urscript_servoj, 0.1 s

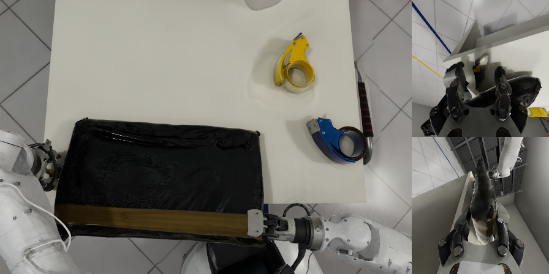R joints -97 -53 54 -130 -144 -11 -12, 269 52 94, 43 90 -1, 29 -13 95, 45. L joints 1 -61 -11 -18 2 40 -84, 556 444 28, -1 -1 -100, 79 -61 0, 62. Camera 381 164 864, 14 -13 -98, -35 -94 7
servoj([-1.6876, -0.9213, 0.9376, -2.2711, -2.5183, -0.1848, -0.2143]) # right
rq_move(159) # right
servoj([0.0130, -1.0676, -0.1993, -0.3148, 0.0348, 0.6936, -1.4735]) # left
rq_move(123) # left

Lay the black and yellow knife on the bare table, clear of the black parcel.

rq_move(255) # right
servoj([0.0126, -1.0578, -0.1182, -0.3369, -0.0783, 0.6990, -1.4331]) # left
rq_move(124) # left
